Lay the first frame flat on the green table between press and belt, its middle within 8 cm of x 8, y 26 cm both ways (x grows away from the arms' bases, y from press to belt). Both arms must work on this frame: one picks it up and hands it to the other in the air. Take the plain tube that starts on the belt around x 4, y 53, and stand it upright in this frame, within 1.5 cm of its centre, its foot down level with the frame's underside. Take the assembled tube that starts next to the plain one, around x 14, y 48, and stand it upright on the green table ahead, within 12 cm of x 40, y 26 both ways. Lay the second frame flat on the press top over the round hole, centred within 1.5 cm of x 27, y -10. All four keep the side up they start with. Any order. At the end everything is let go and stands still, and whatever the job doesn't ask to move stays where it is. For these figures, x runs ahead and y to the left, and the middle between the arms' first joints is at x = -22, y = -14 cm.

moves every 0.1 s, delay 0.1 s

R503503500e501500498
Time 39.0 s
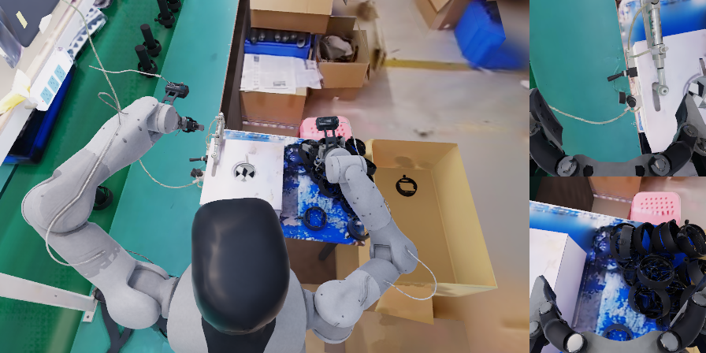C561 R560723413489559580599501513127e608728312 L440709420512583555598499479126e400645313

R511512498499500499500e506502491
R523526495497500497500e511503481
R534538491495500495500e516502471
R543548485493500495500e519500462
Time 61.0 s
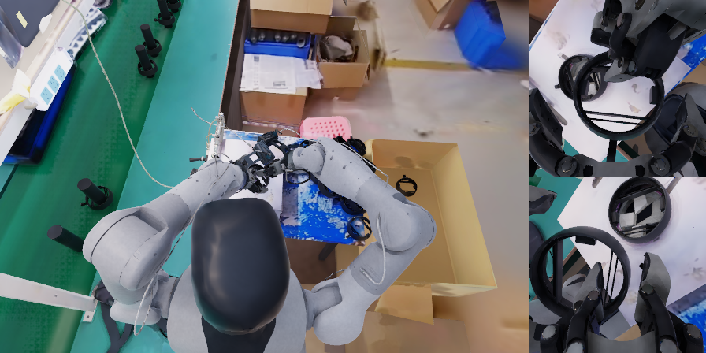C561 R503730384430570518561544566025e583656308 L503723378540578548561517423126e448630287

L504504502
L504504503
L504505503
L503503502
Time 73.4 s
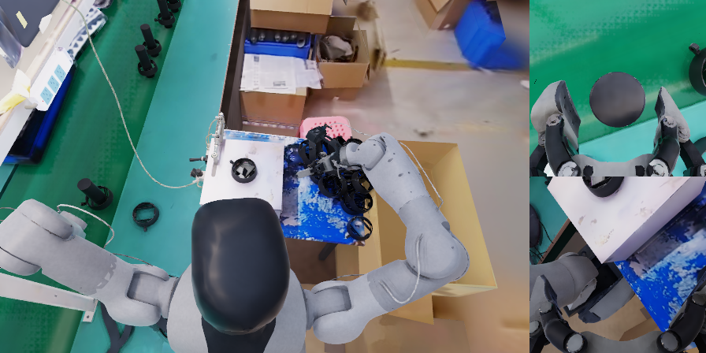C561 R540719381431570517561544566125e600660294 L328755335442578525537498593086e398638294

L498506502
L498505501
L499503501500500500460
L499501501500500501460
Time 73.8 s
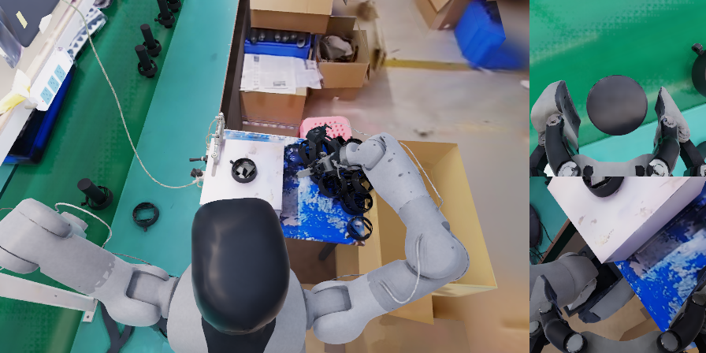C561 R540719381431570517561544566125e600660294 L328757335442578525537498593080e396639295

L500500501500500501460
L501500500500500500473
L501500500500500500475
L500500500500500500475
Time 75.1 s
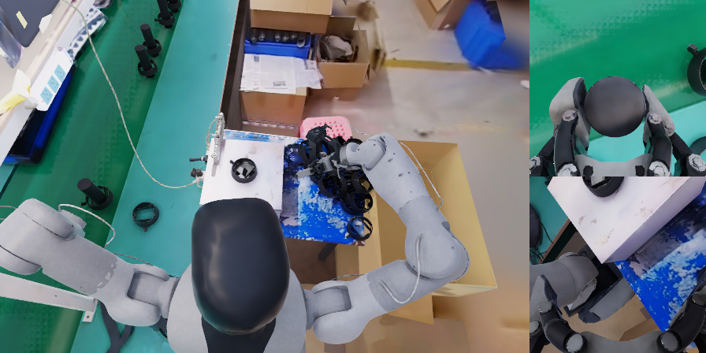C561 R540719381431570517561544566125e600660294 L328753336442578525538499593054e400637294

L515469512498500501490
L525477519497500500490
L540489528496502500490
L546495533495502500490
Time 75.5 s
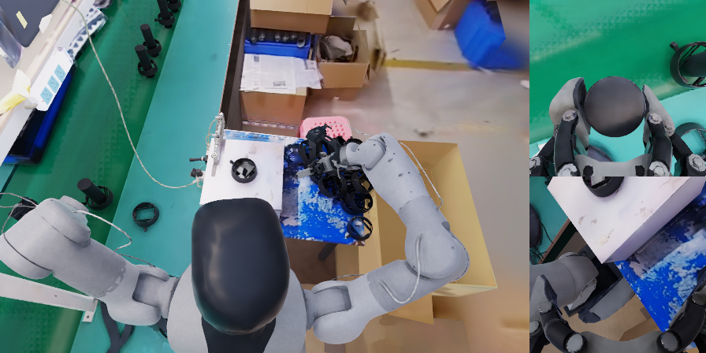C561 R540719381431570517561544566125e600660294 L334743339443579521536501593054e409632292

L551500535494503499490
L551500536495503500490
L550499536495503500490
L551500536494504500490
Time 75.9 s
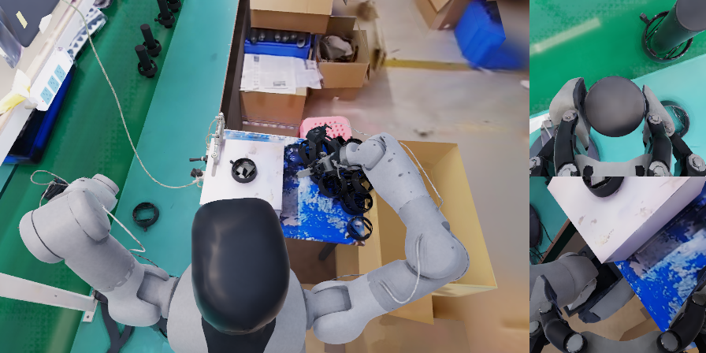C561 R540719381431570517561544566125e600660294 L355743353444582515537508593054e419632299

L550500536495503500490
L550500536495503500490
L543503532496503500490
L537507528497502500490
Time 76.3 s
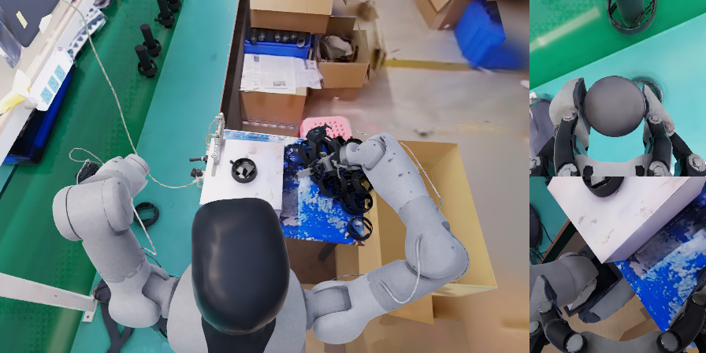C561 R540719381431570517561544566125e600660294 L372744365445583510539515591054e427633307

L525510518
L516510512e520509515
L506506506e515506508
L500501503
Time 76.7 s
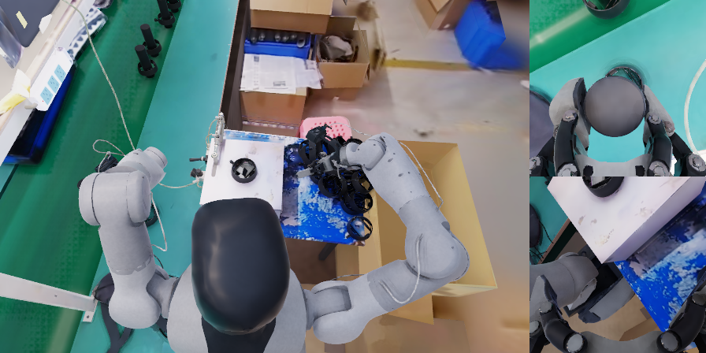C561 R540719381431570517561544566125e600660294 L384748373446584509540517590054e434637314

L498498501
L498498501
L498498501
L499498501
L499499502
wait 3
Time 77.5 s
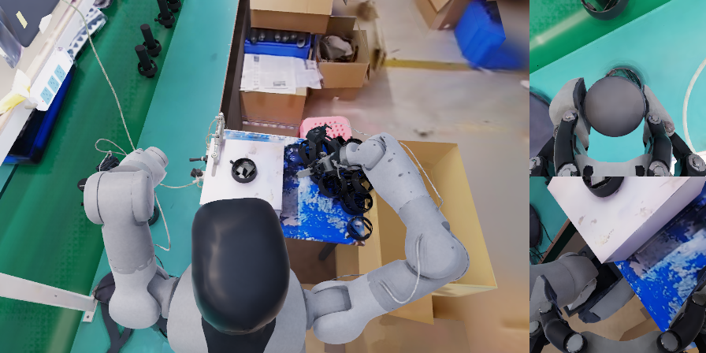C561 R540719381431570517561544566125e600660294 L384748374446584509540517590054e435638315

hold
L500502500
L500504500
L500506500
L501507500
L501506500e508504505
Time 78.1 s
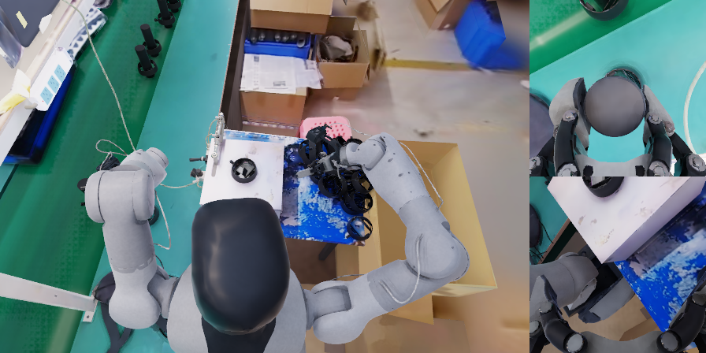C561 R540719381431570517561544566125e600660294 L383749374445583509540517590054e435638316

L501506501e508504505
L499506501
L499505501
L500504501501500500490
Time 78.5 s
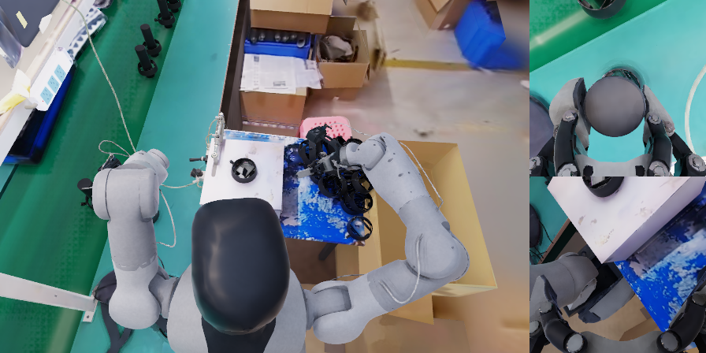C561 R540719381431570517561544566125e600660294 L383751374446583509541517590054e437640318

L500503502503500501490
L500503498505500501490
L501502495506500501490
L502501493506500501490
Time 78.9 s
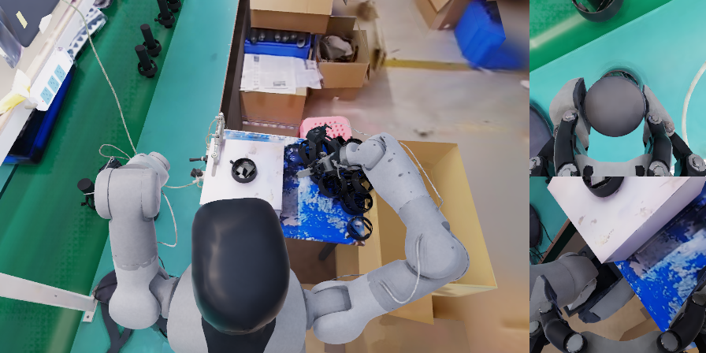C561 R540719381431570517561544566125e600660294 L383752375444582514540512591054e438640318

L502501493506500501490
L502502493506501500490
L502502493505501500490
L502503493505500501490
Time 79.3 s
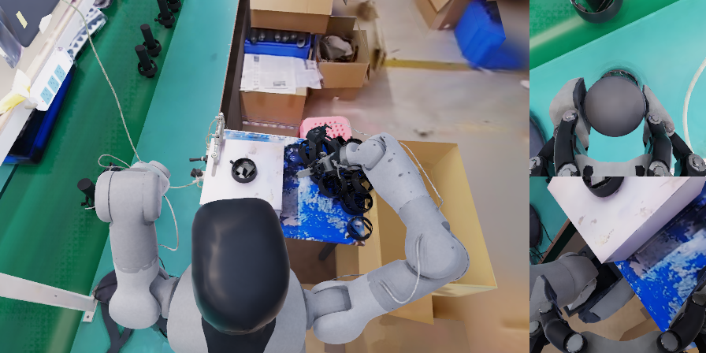C561 R540719381431570517561544566125e600660294 L383753373443580521541504591054e439639316

L502503494504500501490
L502504494503500500490
L502505495
L502504497
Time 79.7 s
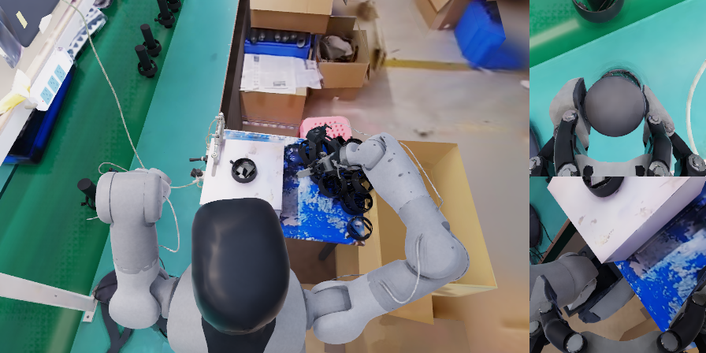C561 R540719381431570517561544566125e600660294 L384754371442578526540500591054e440638315

L502505498501500500490
L501506499
L501507498
L501506498
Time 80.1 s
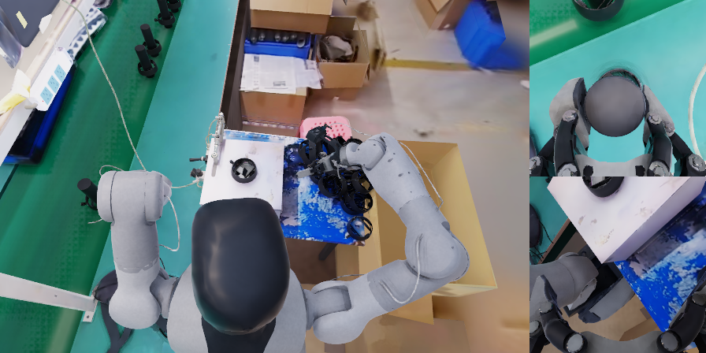C561 R540719381431570517561544566125e600660294 L384755370442577527540498592054e440639316

L502505499
L500500500
L500500500500500500490
hold
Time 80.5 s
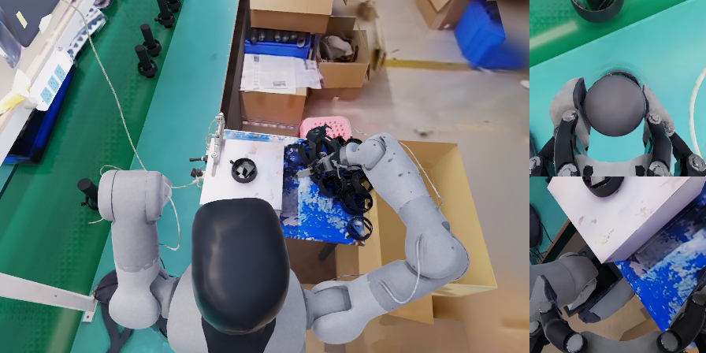C561 R540719381431570517561544566125e600660294 L383755371442577527540498591054e440639317

hold
hold
hold
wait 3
L500500500500500500535
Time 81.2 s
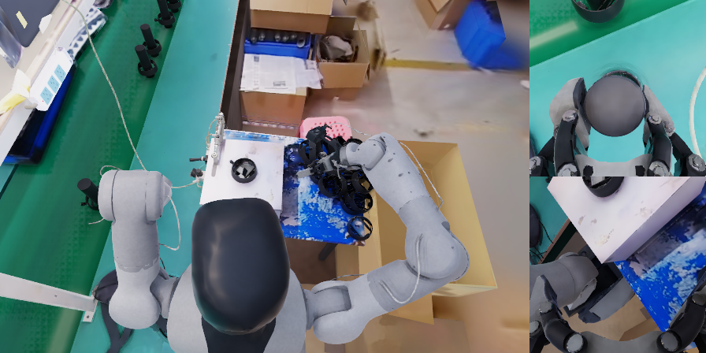C561 R540719381431570517561544566125e600660294 L383755371441576527540498592054e440639317

L500500500500500500535
L500500500500500500529
L500500500500500500510
hold
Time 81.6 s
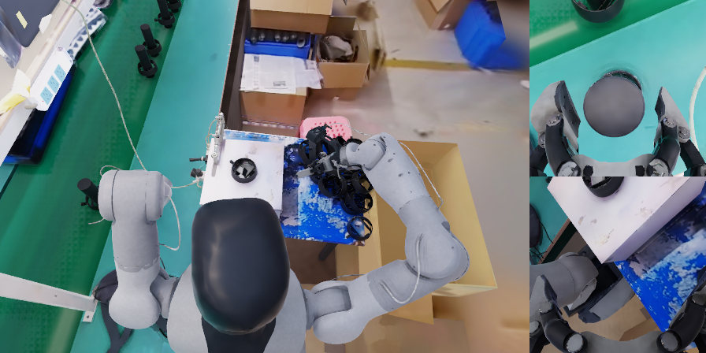C561 R540719381431570517561544566125e600660294 L383755371441576527540498592087e440639317

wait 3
L500490500
L500479500
L496467502
L492462502500500499500
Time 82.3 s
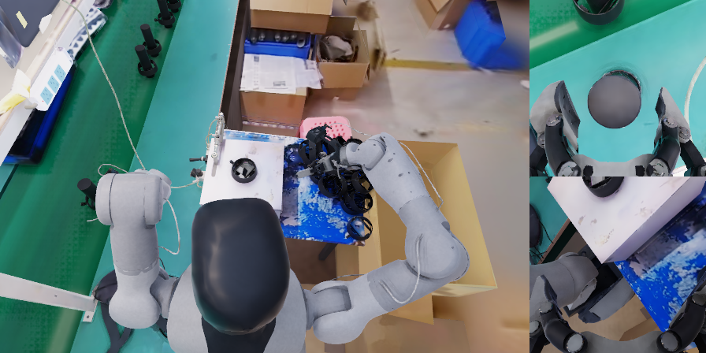C561 R540719381431570517561544566125e600660294 L383750370442577527541499591088e440637313

L479469506500501498500
L468477509500501497500
L454490509499500495500
L445498511498501494500
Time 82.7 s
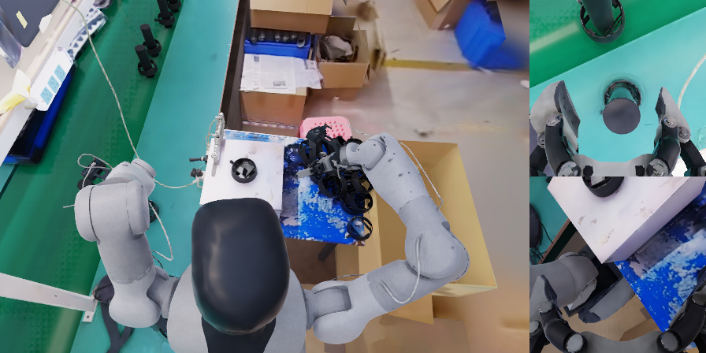C561 R540719381431570517561544566125e600660294 L375740373445579527544499590088e434633306

L441504510497500494500
L443504510498500494500
L453503509498500495500
L462502507499500497500
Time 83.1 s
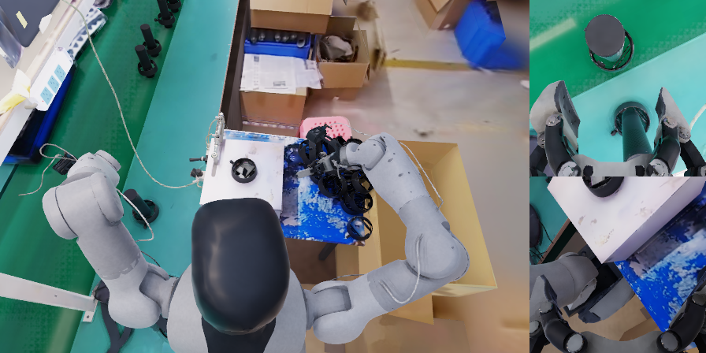C561 R540719381431570517561544566125e600660294 L354742376453585526546499589088e419636310

L479501504
L491500500
L498500500
hold
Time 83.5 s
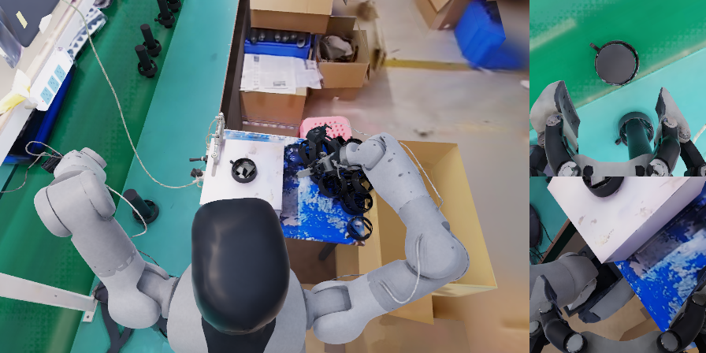C561 R540719381431570517561544566125e600660294 L347742377455586526546498589088e414638312

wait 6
L496506502
L492512504
L490520506
L490522507
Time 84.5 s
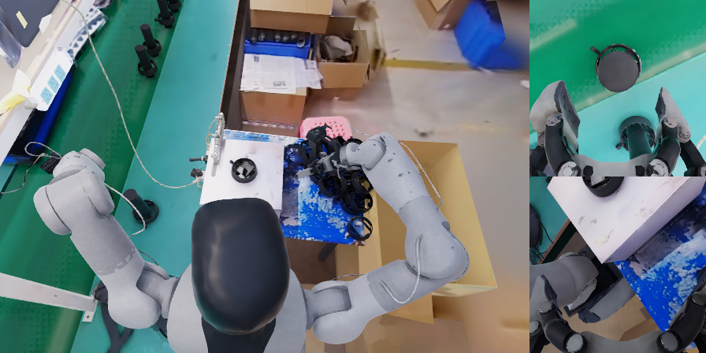C561 R540719381431570517561544566125e600660294 L344745378455585525546498589088e412640314

L494517505
L496513504
L497512504
L497513503
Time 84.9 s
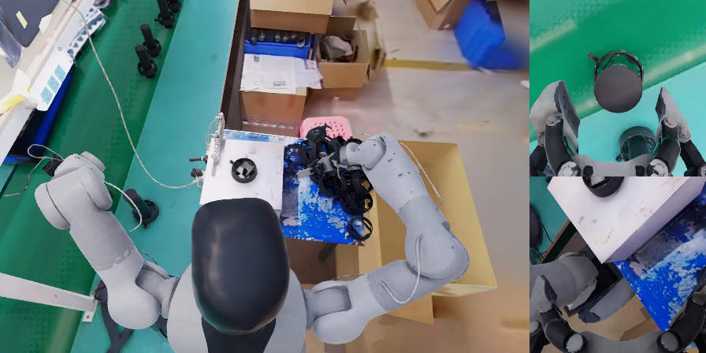C561 R540719381431570517561544566125e600660294 L341752380455586525546498589088e408644318

L498511503
L499507503
L499506503
L499505503
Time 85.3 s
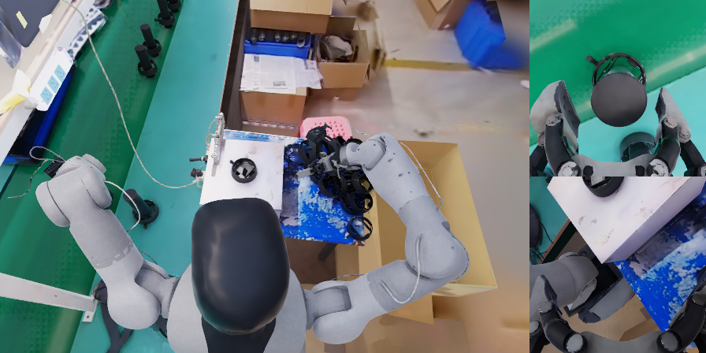C561 R540719381431570517561544566125e600660294 L340756380455586525546498589088e407647320

L500506502
L500506502
L499506502
L500503502500500500460
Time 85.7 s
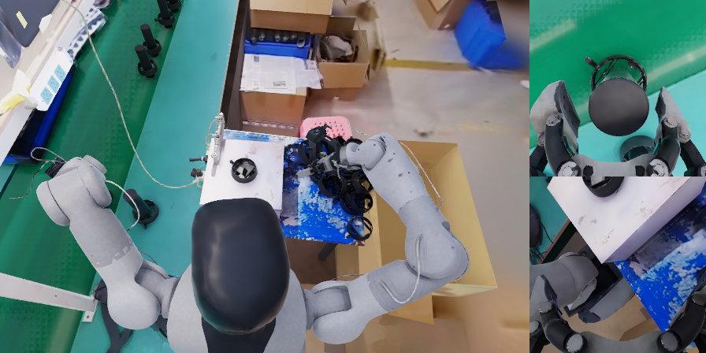C561 R540719381431570517561544566125e600660294 L339758381455586525546498589088e406648321

L501501502500500500460
L501500502500500500460
L501500501500500500471
L501500500500500500472
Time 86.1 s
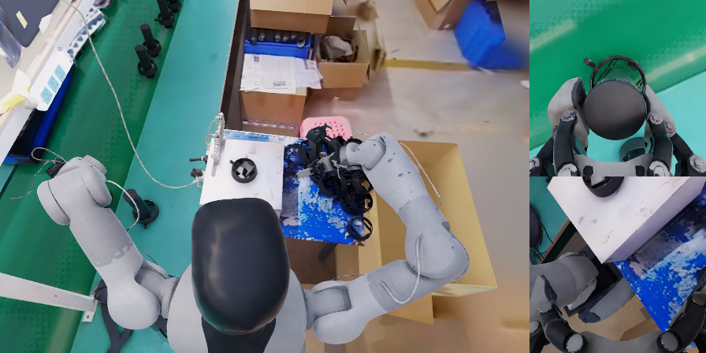C561 R540719381431570517561544566125e600660294 L339758381455586525546498589057e405649321

L501500500500500500472
L501500501500500500472
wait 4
L501491501
L501481501
L502466505
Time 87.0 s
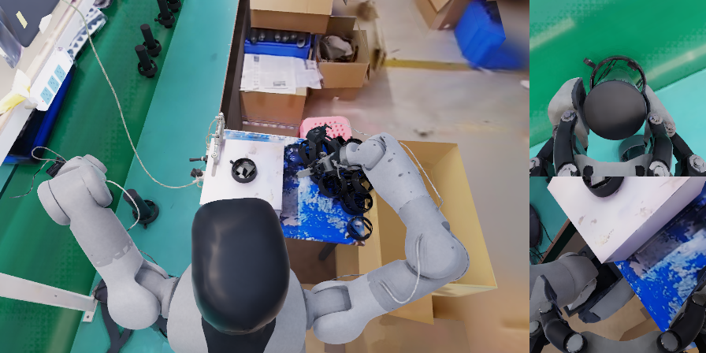C561 R540719381431570517561544566125e600660294 L340758381455586525546499589056e406648321

L504459507500501501490
L512453514501503501490
L517452517502503501490
L524453522502503501490
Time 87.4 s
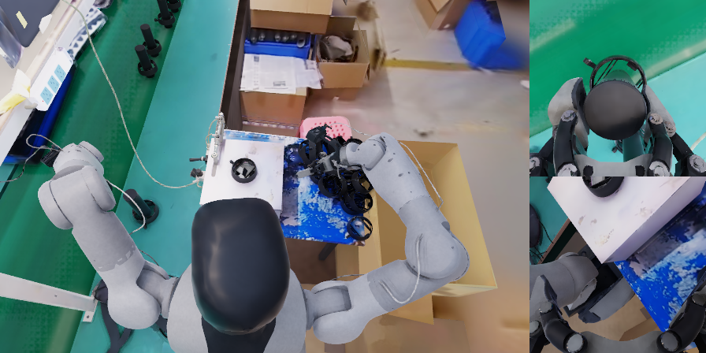C561 R540719381431570517561544566125e600660294 L344742384456586525548499588056e412642316

L528454525501504501490
L532457528501505501490
L532459528501505501490
L536467529501506501490
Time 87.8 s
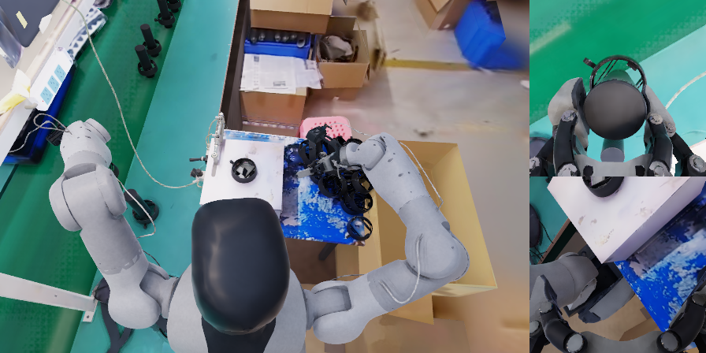C561 R540719381431570517561544566125e600660294 L356726394458587527553499585056e421638314

L539473531502507501490
L544483532501507501490
L546489532501507501490
L547493533500508501490
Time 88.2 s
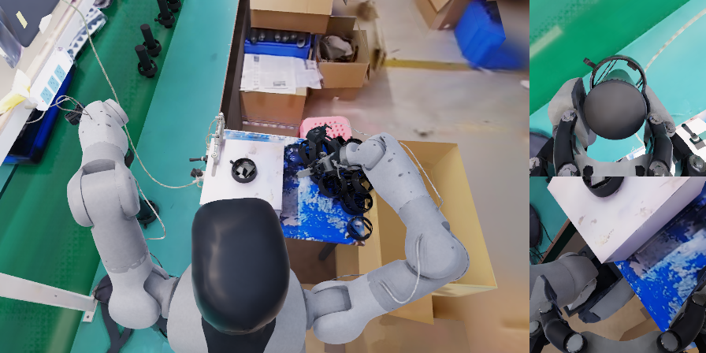C561 R540719381431570517561544566125e600660294 L372717407460586532560498580056e428639316

L546493533500508501490
L543499535501508501490
L540505537501508500490e507516520
L535515537500508500490
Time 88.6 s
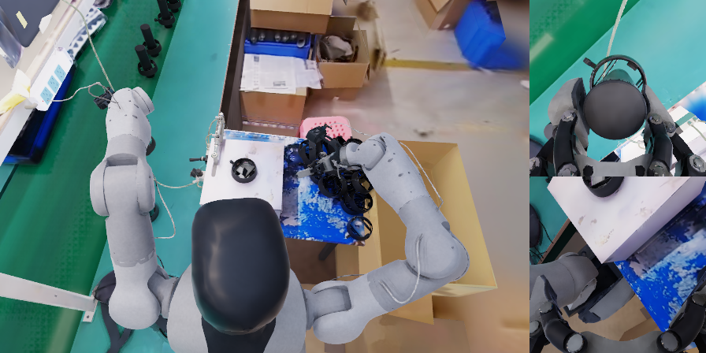C561 R540719381431570517561544566126e600660294 L388716419463586536567498574056e433642321

L533520538500508500490
L525529531500506501490
L520535525501505501490
L511542515
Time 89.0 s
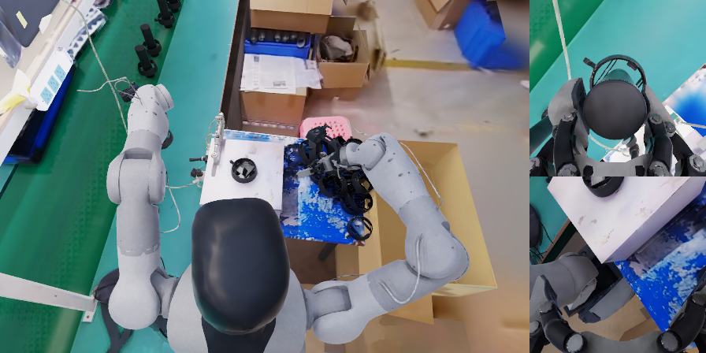C561 R540719381431570517561544566126e600660294 L402726434467586539575498566056e435652332

L506546508
L502547503
L501547501
L500538500
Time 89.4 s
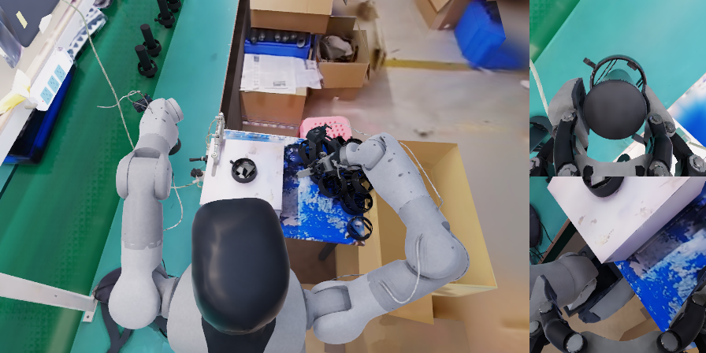C561 R540719381431570517561544566126e600660294 L405744438468585541576498565056e435660338

L500530500
L499515501
L499504501
L499497502
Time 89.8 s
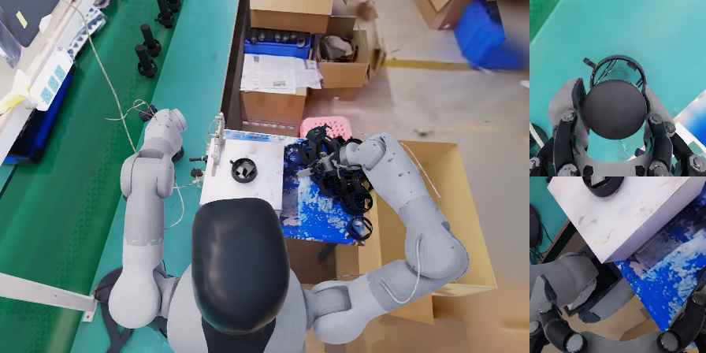C561 R540719381431570517561544566126e600660294 L405755437468586540576499565056e435665341

L499497502
L498497501
L499498501
L499498501
hold
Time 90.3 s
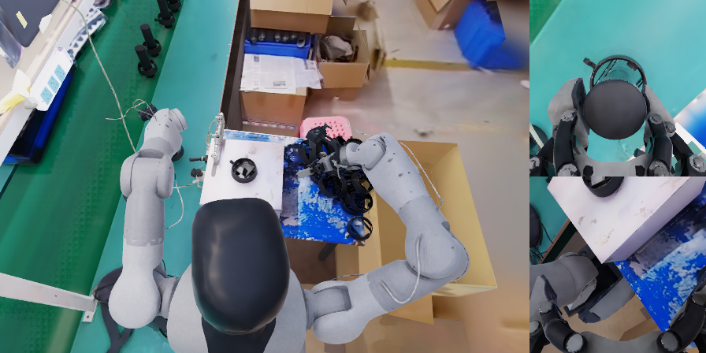C561 R540719381431570517561544566126e600660294 L405754438468586540576498565056e435665341

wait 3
L499502500
L499504500
L500506500
L500507500
L501507500
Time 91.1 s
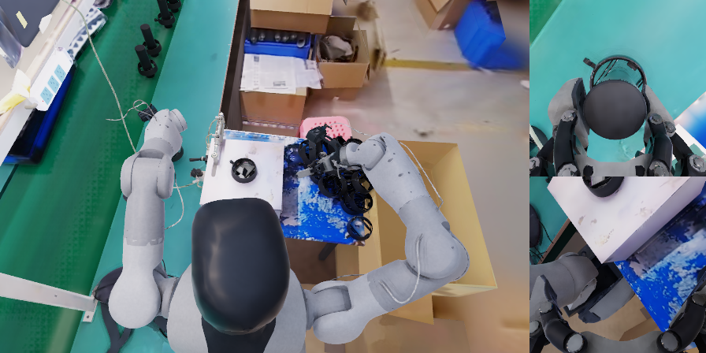C561 R540719381431570517561544566126e600660294 L405755438467586540576499565056e435665341

L501506500
L502506500
L502506500
L502507499
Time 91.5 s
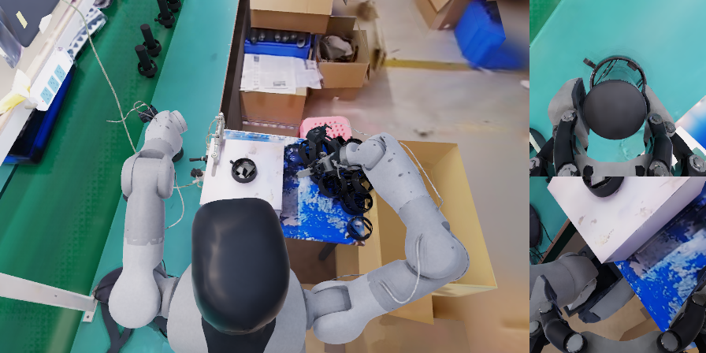C561 R540719381431570517561544566126e600660294 L404757438467585540576499565056e435666341

L500500500500500500490
hold
hold
hold
L500501500500500500533
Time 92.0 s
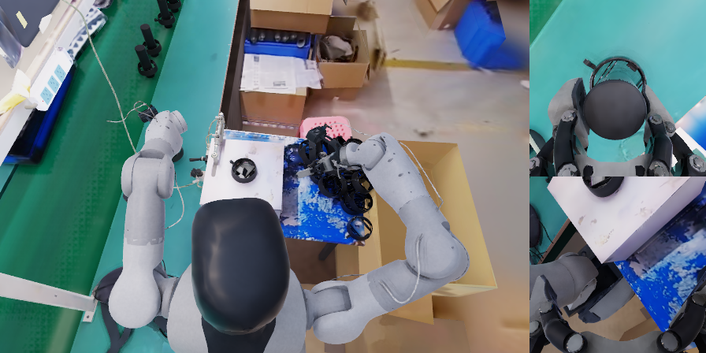C561 R540719381431570517561544566126e600660294 L404757438467585541576498565056e435666342

L500501500500500500533
L500501500500500500528
L500501500500500500509
hold
